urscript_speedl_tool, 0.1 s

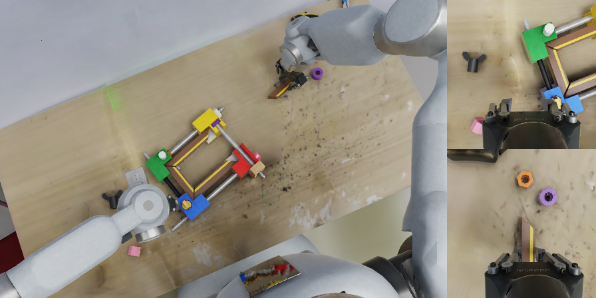R 180 1216 458, 0 100 0, 69 0 -73, 24. L -158 1152 103, -2 99 10, 94 -2 35, 56. Camera 1239, 0 98 22, 100 0 0

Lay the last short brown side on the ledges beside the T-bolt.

speedl(in_tool([0.000, 0.000, 0.000, 0.00, 0.00, 0.00]), a=5) # right
rq_move(255) # right
speedl(in_tool([-0.104, -0.123, 0.005, -0.09, 0.13, 0.50]), a=5) # left
rq_move(115) # left
